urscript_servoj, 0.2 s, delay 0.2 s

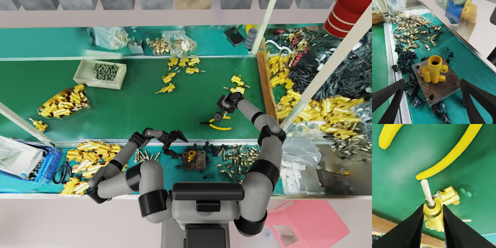R joints -59 23 -66 -57 -47 -18 -60, 576 -171 69, 23 -20 -95, 59 81 -2, 27. L joints -3 59 -22 -116 20 -12 -81, 313 81 108, -35 -84 -42, -92 39 -1, 84. Camera -114 44 1196, 46 2 -89, 2 -100 -1
servoj([-1.0345, 0.3936, -1.1594, -0.9921, -0.8203, -0.3073, -1.0397]) # right
rq_move(179) # right
servoj([-0.0439, 1.0374, -0.3882, -2.0196, 0.3562, -0.2068, -1.4224]) # left
rq_move(16) # left

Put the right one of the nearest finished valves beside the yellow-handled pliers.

servoj([-1.0453, 0.3086, -1.1872, -1.0267, -0.8880, -0.3781, -1.0089]) # right
rq_move(255) # right
servoj([-0.0775, 1.0506, -0.4386, -2.0010, 0.3662, -0.2256, -1.4027]) # left
rq_move(17) # left
